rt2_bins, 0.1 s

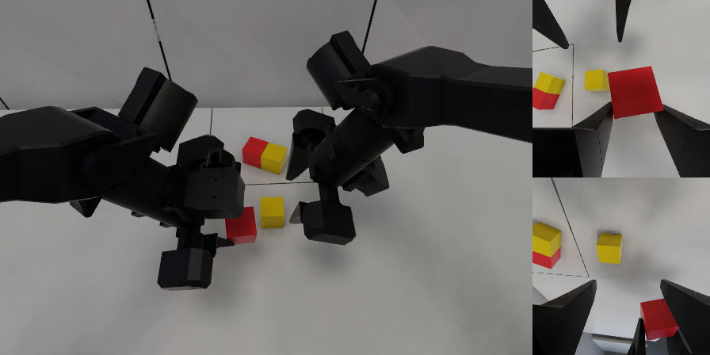R 361 -46 124, 9 45 -89, -99 -2 -11, 69. L 314 48 126, 16 -50 -85, -98 5 -22, 38. Camera 73 -5 538, 62 0 -79, -2 -100 -1

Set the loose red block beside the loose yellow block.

0 119 121 142 131 121 130 51 132 112 130 128 128 122 255
